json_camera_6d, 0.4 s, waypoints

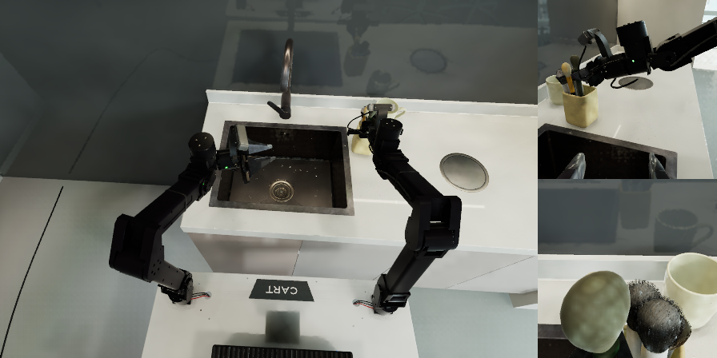R 342 -199 994, 3 -66 75, 100 2 -2, 13. L -1 -73 822, 98 -16 10, 19 83 -52, 40. Camera 912, 0 -51 -86
{"right": {"position": [0.342, -0.199, 0.994], "rotation": [0.001, -0.752, -0.659, 1.000, 0.017, -0.018], "gripper": 0.013}, "left": {"position": [-0.001, -0.073, 0.822], "rotation": [0.003, -0.533, -0.846, 0.186, 0.832, -0.523], "gripper": 0.040}}

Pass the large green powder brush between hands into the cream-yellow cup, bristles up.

{"right": {"position": [0.342, -0.195, 1.001], "rotation": [0.001, -0.753, -0.658, 1.000, 0.016, -0.017], "gripper": 0.000}, "left": {"position": [-0.001, -0.073, 0.822], "rotation": [0.003, -0.534, -0.846, 0.186, 0.831, -0.524], "gripper": 0.041}}
